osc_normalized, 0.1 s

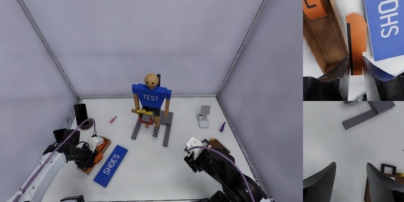R 192 -198 197, 74 48 -47, 64 -71 29, 51. L 204 297 81, 29 -28 -91, -61 -79 5, 19. Camera -79 -18 836, 69 -1 -72, -2 -100 0

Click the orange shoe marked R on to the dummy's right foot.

[-0.050, 0.061, -0.018, -0.064, -0.066, 0.080, -0.15, -0.017, -0.090, 0.009, -0.033, 0.012, -0.108, 1.00]
